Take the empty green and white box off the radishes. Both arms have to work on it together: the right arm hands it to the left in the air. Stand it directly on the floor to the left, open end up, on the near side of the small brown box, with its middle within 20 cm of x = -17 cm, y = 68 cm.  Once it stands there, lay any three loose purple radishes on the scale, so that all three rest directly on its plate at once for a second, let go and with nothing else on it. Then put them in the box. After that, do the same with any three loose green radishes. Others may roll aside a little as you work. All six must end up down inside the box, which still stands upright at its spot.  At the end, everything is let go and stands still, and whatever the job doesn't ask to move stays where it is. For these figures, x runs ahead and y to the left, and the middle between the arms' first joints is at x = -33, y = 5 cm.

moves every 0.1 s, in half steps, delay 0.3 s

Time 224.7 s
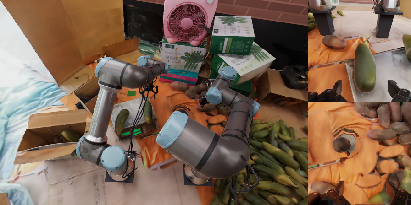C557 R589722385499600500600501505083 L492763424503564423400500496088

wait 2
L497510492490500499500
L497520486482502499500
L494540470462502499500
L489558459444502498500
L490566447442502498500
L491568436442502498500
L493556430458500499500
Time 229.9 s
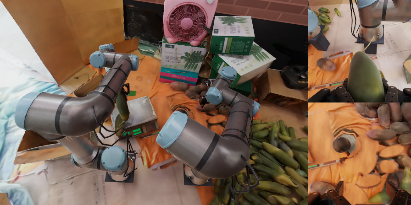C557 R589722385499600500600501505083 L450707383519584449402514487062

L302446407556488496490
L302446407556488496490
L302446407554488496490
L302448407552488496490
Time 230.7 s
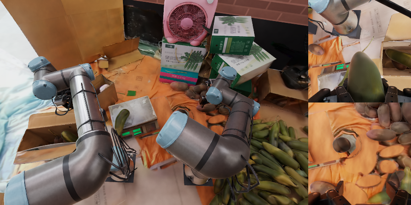C557 R589722385499600500600501505083 L402695361527596492404526486062

L290510426522494498490
L288524430514496499490
L293534436510498499490
L301540441
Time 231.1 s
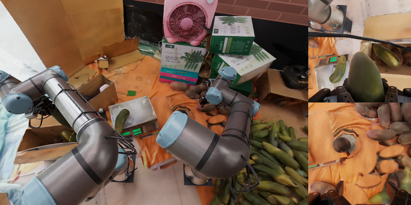C557 R589722385499600500600501505083 L378692351529595509406530487062

L336536452
L369532462
L412522475
L447514484
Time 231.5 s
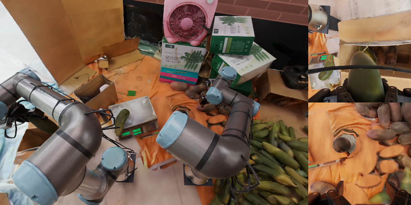C557 R589722385499600500600501505083 L354695344529595514406531487062

L469508492
L484504497
L492500499
L494500500
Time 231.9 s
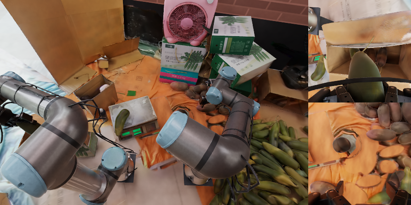C557 R589722385499600500600501505083 L341698340530594514406531488062

hold
hold
hold
hold
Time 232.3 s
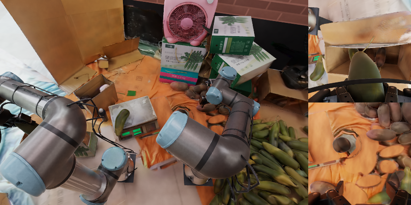C557 R589722385499600500600501505083 L340698340529594514406531488062

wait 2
L498520500
L494540500
L494582500502500500490
L494620498
L496656498
L498680498
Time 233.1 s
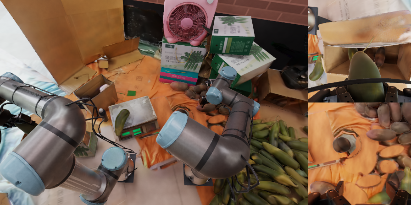C557 R589722385499600500600501505083 L339700340529595515406531488062

L500692498
L502698498
L504670498
L504640498
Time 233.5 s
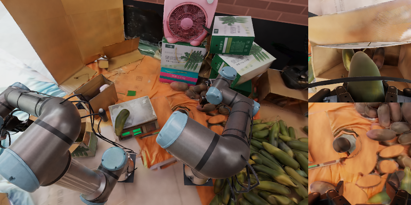C557 R589722385499600500600501505083 L338717340529594515406531488062

L504594498
L504558498
L502532498
L502516498
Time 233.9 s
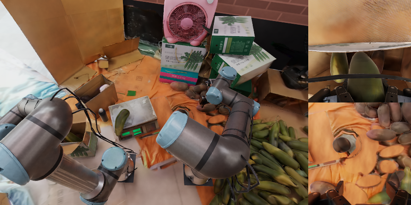C557 R589722385499600500600501505083 L338738340529594515406531488062

L502508498
L502506498
L502504500
hold
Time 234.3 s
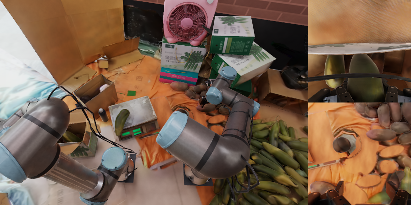C557 R589722385499600500600501505083 L338743340529594515406531488062

hold
L500506500
L500512500
L500520500
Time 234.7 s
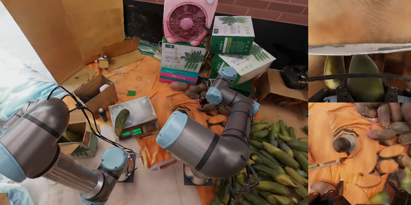C557 R589722385499600500600501505083 L339743340529594515406531488062

L500524500
L500528500
L500528500
L500528500
L500528500
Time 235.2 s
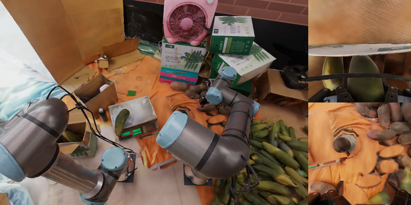C557 R589722385499600500600501505083 L339746339529594515406531488062

L500528500
L500530500
L500530500
L500530500
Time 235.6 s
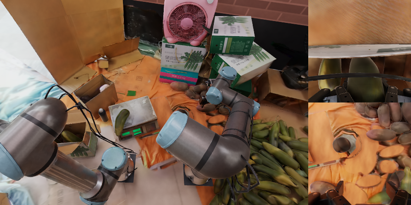C557 R589722385499600500600501505083 L339749339529594515406531488062

L500530500
L498528500
L498528500
L498528500
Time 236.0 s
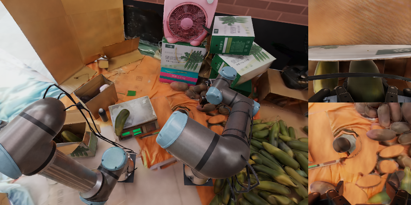C557 R589722385499600500600501505083 L339753339529594515406531488062

L500528500
L500528500
L500522500
L500522500
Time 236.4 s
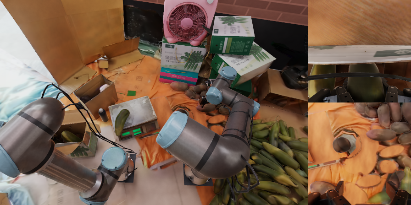C557 R589722385499600500600501505083 L339756339529594515406531488062

L500520500
L498518500
L498518500
L498516500
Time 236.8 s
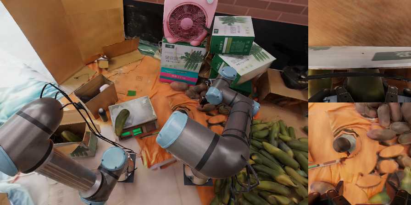C557 R589722385499600500600501505083 L339759339529594515406531488062

L500516500
L500514500
L500512500
L500512500
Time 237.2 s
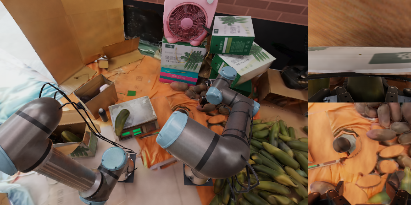C557 R589722385499600500600501505083 L339762339529594515406531488062

L500510500
L500510500
L498510500
L498508500
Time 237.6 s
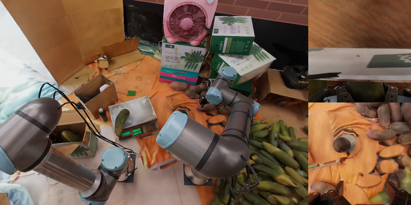C557 R589722385499600500600501505083 L339763339529594515406531488062

L498506500
L500506500
L500506500
L500508502
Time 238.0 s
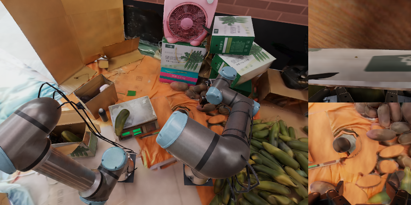C557 R589722385499600500600501505083 L339764339529594515406531488062

L500500500
L500500500
hold
hold
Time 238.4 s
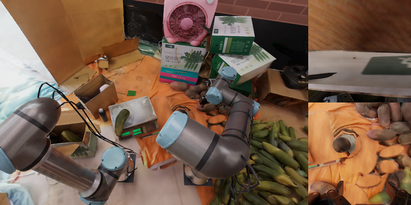C557 R589722385499600500600501505083 L339765339529594515406531488062

L500498500500500500521
L500498500500500500521
L500498500500500500521
L500498500500500500521
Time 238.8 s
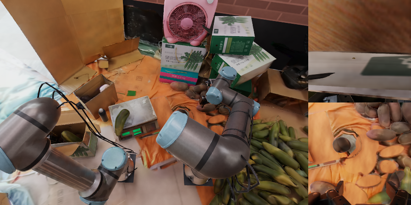C557 R589722385499600500600501505083 L339765339529594515406531488062

L500498500500500500516
hold
hold
hold
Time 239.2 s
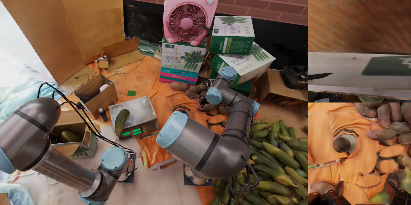C557 R589722385499600500600501505083 L339765339530594515406531488083

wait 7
L500480500
L500460500
L500424500
L500394500
L500354500
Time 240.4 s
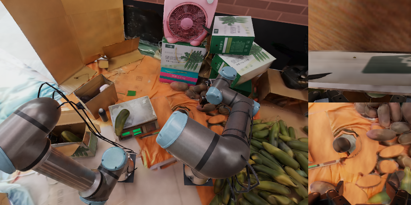C557 R589722385499600500600501505083 L339765339529594515406531488083

L500324500
L502300500
L504284500
L533290516
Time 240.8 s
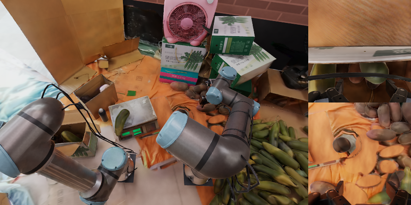C557 R589722385499600500600501505083 L338753339529594515406531488083

L560302530
L599328557
L628350575498502500500
L650382597492504503506
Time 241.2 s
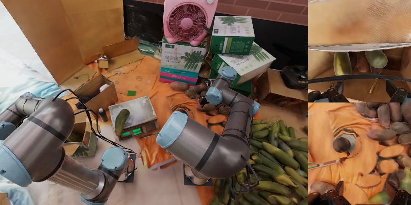C557 R589722385499600500600501505083 L339728340529594515406531488083

L663408612486508505506
L668436628481514509506
L669458638475518512506
L670474646469522514500
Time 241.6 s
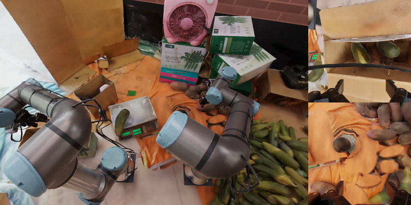C557 R589722385499600500600501505083 L352709349529595514406531488083

L670484652467522515500
L670488654465524517500
L670490656465524517500
L668488658465524519500
